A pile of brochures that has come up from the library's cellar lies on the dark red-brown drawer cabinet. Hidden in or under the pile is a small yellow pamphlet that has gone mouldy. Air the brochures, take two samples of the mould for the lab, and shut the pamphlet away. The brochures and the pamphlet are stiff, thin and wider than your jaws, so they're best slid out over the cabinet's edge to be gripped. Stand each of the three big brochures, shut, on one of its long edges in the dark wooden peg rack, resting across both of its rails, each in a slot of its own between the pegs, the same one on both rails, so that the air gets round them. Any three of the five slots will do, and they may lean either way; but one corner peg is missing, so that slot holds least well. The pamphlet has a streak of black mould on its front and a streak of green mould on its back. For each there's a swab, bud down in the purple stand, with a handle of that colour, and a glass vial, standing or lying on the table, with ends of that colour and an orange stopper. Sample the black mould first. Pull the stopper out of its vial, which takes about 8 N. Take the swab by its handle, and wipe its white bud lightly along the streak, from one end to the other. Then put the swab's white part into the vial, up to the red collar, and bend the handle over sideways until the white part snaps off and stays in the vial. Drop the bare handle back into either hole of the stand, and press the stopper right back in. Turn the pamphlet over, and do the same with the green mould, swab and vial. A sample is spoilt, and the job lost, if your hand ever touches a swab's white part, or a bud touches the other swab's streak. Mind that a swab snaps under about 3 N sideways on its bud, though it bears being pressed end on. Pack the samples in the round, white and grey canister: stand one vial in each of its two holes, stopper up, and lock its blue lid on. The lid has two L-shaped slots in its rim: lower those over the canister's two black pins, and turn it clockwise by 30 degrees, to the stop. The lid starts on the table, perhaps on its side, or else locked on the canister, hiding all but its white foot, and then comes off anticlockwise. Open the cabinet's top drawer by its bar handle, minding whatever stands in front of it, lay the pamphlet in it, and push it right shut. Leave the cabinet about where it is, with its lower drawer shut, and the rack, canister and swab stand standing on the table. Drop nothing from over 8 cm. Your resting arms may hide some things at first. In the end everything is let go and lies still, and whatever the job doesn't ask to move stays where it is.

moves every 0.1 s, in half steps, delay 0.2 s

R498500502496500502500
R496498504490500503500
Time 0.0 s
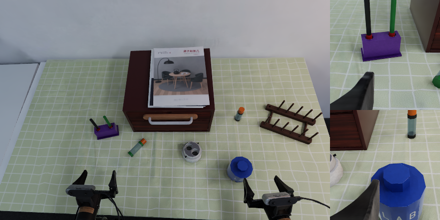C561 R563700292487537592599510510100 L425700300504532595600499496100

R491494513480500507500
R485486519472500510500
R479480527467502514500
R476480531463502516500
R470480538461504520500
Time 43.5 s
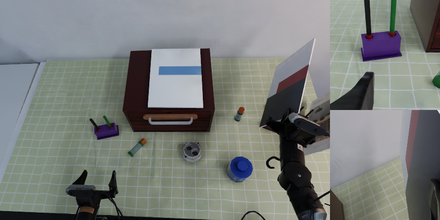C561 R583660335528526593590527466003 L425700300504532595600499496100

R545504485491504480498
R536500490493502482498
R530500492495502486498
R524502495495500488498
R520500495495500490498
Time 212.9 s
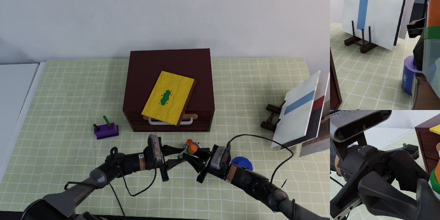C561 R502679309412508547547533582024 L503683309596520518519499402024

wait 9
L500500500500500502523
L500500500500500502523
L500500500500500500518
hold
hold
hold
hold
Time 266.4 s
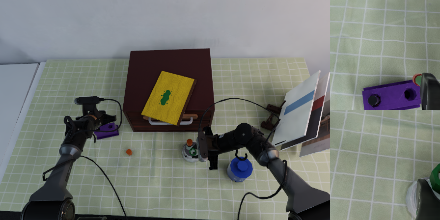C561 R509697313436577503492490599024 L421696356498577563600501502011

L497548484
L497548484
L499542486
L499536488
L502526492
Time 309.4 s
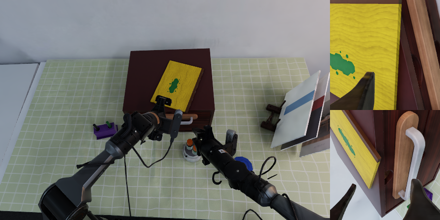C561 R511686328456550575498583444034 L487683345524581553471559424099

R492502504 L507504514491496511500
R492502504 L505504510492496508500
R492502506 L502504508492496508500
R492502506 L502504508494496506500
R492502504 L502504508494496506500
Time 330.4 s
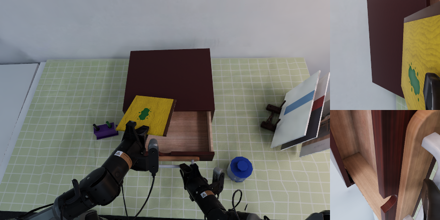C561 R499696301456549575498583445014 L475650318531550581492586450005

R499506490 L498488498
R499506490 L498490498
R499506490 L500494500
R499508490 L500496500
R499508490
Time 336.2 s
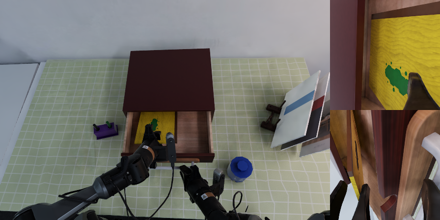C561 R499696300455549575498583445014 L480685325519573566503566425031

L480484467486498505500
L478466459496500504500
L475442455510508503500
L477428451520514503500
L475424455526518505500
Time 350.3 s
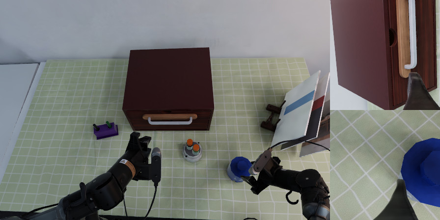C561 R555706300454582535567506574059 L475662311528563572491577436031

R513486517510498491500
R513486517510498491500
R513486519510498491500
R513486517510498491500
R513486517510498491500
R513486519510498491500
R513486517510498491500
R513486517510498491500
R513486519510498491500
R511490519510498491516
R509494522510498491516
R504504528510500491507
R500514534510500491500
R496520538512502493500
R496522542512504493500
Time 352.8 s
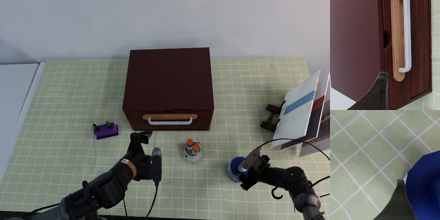C561 R550715304454582536568506574050 L476666312531565569494574433085

R511478519510498491464 L532548500479496449500
R511466517508496492464 L532546500479494447500
R503442518508496492464 L532546502479492447500
R493420522509494489490 L532546504479488449500
R476410531511496487490 L530548506479486451500
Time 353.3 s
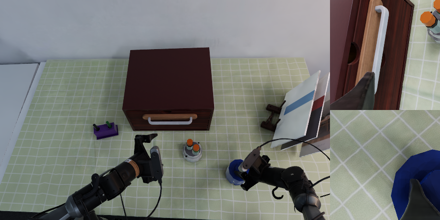C561 R551714303455582534567506574037 L481681312547565560515561422099

R462408534509496487490 L531550508479484453500
R472430534509498489490 L522532507486488467500
R466430536512502491490 L523530509486488467500
R458424536514504491490 L523534511484486465500
R464428536516506493490 L519528509486488471500
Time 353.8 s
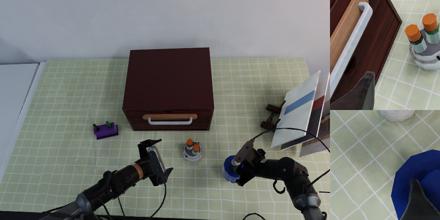C561 R544703304458586529565506576037 L486693312559559556536543417099

R460422540518510497490 L519532509484486469500
R452416541520512499490 L523538511482484467500
R458422540520512501490 L519532511484486471500
R453422547520514503490 L519538513484484471500
R445420551522516505490 L525546513484480469500
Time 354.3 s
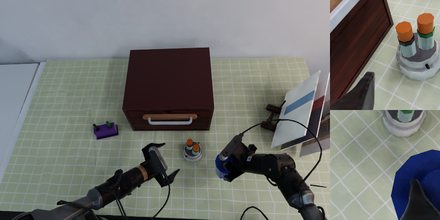C561 R535695306463588530569505573037 L490703313565555553548525416099

R451428549520514505490 L519536513486482473500
R445434561520514507490 L521540513491480474500
R434440572521512509490 L525546513495480474500
R430442574521512509490 L525548513497480476500
R434444574523510511490 L519542513501480480500
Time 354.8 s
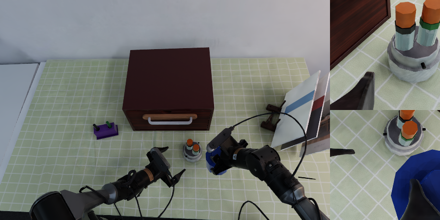C561 R526689310467588534575503566037 L494714314567551555560507420099

R440446569523508511490 L515532513503482484500
R446448565523506511490 L513526511505484488500
R451448559523504511490 L509518512505486490500
R457448552523502509490 L509512512506488492500
R461448548523502511490 L509504512506490492500
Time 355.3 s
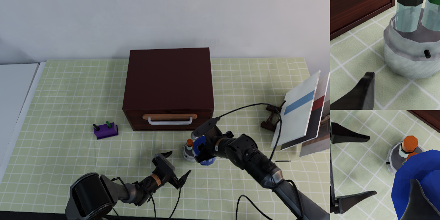C561 R517688318470588537580503559037 L498725314565546561568500427099

R463448546523500511490 L509500514508492492500
R464448546523500511490 L511498513508494492500
R464446546523500511490 L511498513508494492500
R464446544523500513490 L511498511508494492500
R464446544523500513490 L509496512508494494500
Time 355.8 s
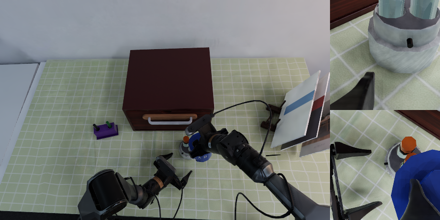C561 R513688321471588538582502557037 L499729315563544564571500430099

R468446540523498513490 L507492512508494494500
R472446536523496511490 L507488512506496494500
R476446533523496511490 L505486510506496494500
R476446533523496511490 L505484510506496494500
R476446531523496511490 L505486510506496496500
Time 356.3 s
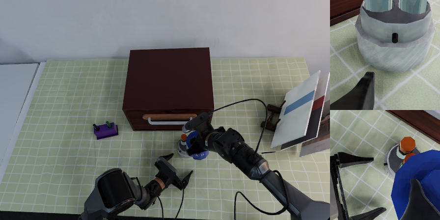C561 R512688323471588539583502556037 L499731315562543565572500431099

R476446531521496511490 L505486510504496496500
R478446531521496511490 L505486510504498496500
R478446531523496511490 L504488508504498496500
R478446531521496511490 L504488508504498496500
R478446531521496511490 L502488508504498496500
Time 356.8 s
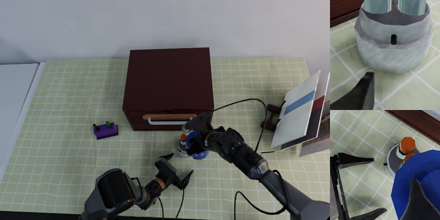C561 R511688323471587539583502556037 L499731315562542566573500431099

R478446531521496511490 L502488508504498496500
R478446531521496511490 L504488508504498496500
R478446531521496511490 L504488508504498496500
R480448529521496511490 L504488508504498496500
R480448529521496511490 L502488508504498496500
R480448529521496511490 L502488508504498496500
R480448529521496511490 L502488508
R480448529521496511490 L502488508
R481452525519496509490 L502488508
R487464519514498507490 L502488508
R496482508508498502490 L502488508
R502492502 L502490508
R502492500 L502492506
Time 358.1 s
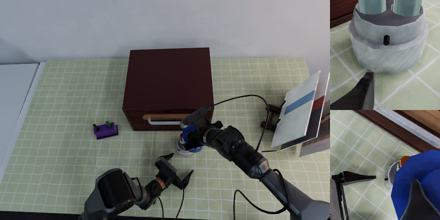C561 R508682327467583545582502556037 L500731315562542566573500431099

R502492500 L500494504
R502494500 L500496502
R502494500 L500496502
R498494500502500500490 L496496504
R496496502 L494496508
R488498509502504502490 L487496515502504500500
R483500513502506502490 L481496519502506500500
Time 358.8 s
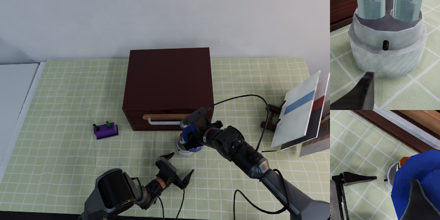C561 R508682327467582546582502557037 L500730316563541567573500432099

R479504517502508502490 L479496519502508500500
R479506515500508502490 L479498513500508500500
R483504515500508502490 L479500511500508502500
R485504513500508502490 L480500507500508502500
R487504511500506502490 L484498507500508500500
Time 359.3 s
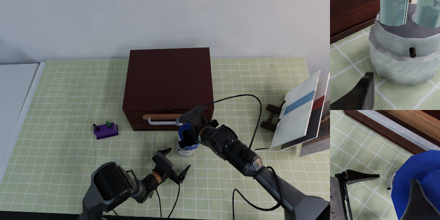C561 R505683330467582548584502554037 L497729321564540565571500430099

R487504511 L484498505500506500500
R488502509502504500490 L486498503
R490502509 L488498501500504500500
R490500509502504500490 L488498501
R494500506 L492498498
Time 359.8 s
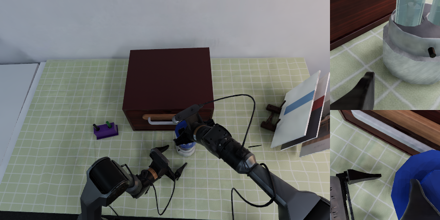C561 R502684332468581549586503551037 L494729323567540563569500427099

R496500504 L494500496
L496500496
L496500496
L496500494
L496500494
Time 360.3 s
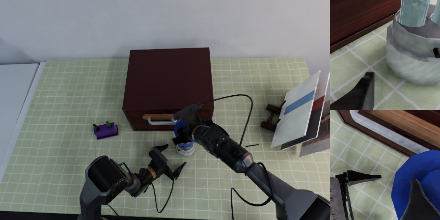C561 R501684333469581550587503550037 L493729324567539563568500427099

L496500494
L496500494
L496500494
L496500496
hold
hold
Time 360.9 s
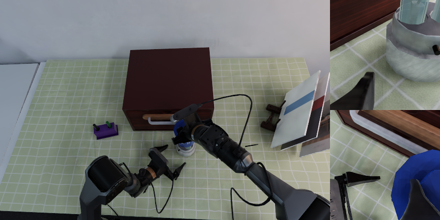C561 R501684333469581550587503549037 L493730323567540562568500427099

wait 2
R500504500
R500508500
R500518500
R502528500498502500490
R502538500
R504546500
R504548502
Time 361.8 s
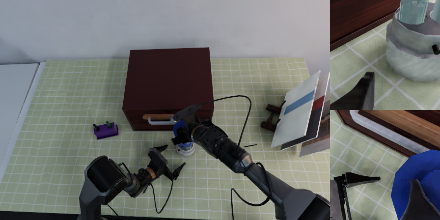C561 R501686333469581550587503549037 L493729323567540562568500427099

R504544502
R504536500
R504530500
R504526500
R504526500
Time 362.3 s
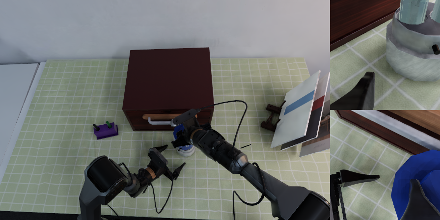C561 R500693333469581550587503549037 L493729323567540562568500427099

R504528500
R504526502
R506526502
R506518502
R508514500
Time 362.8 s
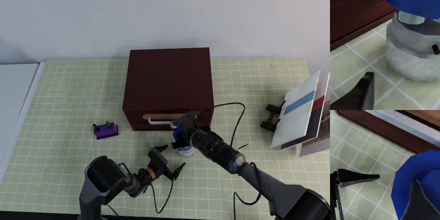C561 R500696333469581550587503549037 L493729323567540562568500427099

R508510500
R508510500
R510510499
R510510499
R510510499
R508508498
R508510498
R508508498
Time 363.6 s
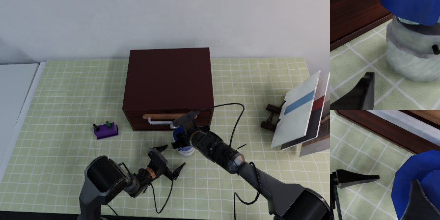C561 R500697334468581550587503549037 L493729323567540562568500427099

R506506498
R506506500
R506504500
R506504500
R506504500
R506504500
R504504498
R504504498
R504504498
R504504498
R504504498
R504504498
R504504498
R504504500
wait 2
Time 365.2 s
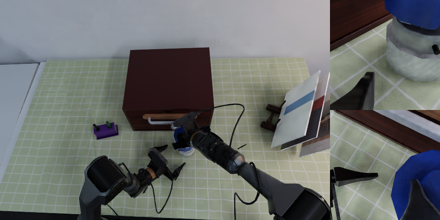C561 R501698333469581550587503549037 L493729323567540562568500427099

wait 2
L504502504
R500502500 L508504508
R500506500 L519510517
R500510498 L530516526
R500512500 L534520528
R500512500 L534522528
R500514500 L531520524
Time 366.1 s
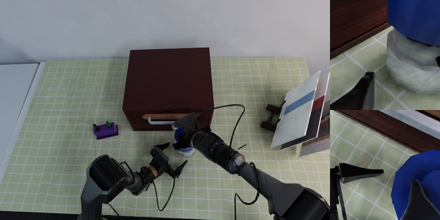C561 R501699333469581550587503549037 L495729326568538563568500427099

R500514500 L531516522
R500516500498500500490 L529514520
R500516500 L527514521494500504500
R500512500 L519514513
R500514498 L513514509
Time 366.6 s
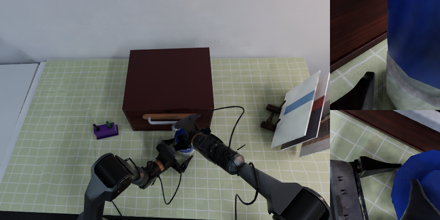C561 R501702333469581549587503549037 L501730331568538563567501426099

R500516498 L512514505
R500520498496502500490 L510514505
R502520498 L508514502
R502520498 L506514500
R504522496496500496490 L506514500
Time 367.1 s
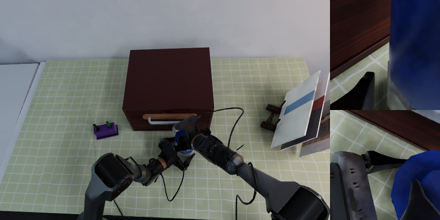C561 R501704333469581549587504549037 L503730333568539562568500426099

R504520496 L504514500
R504516496 L504512500
R504512496 L506512500
R504512496 L504512500
R504512496 L504512500
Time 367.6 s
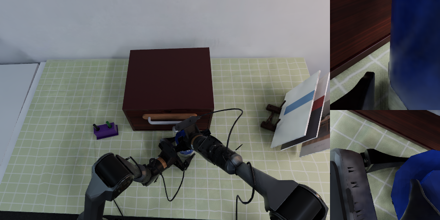C561 R501706333469582549587504549037 L503731333568539562567500426099

R504512496 L504512500
R504512496 L506512500
R504512496 L506512500
R504512496 L504510500
R504510496 L502508502
R504510496 L502508502
R504510496 L502508502
R504510496 L502508502
R502510496 L502508502
R504510496 L502506502
R502510496 L502504500
R502510496
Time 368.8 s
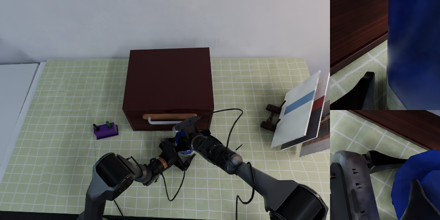C561 R501706333469582549587504549037 L504732333568540562567500426099

R502510496
R502510496
R504510496 L500502500500500500460
R504510496 L500500500500500500460
R504508498 L500500500500500500460
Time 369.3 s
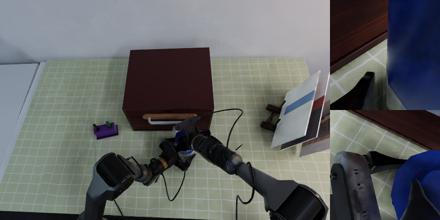C561 R501706333469582549587504548037 L504732333567540562568500426092

R502508496 L500500500500500500460
R502508496 L500500500502500500460
R502508496 L500500500502500500460
R504508498
R504508498
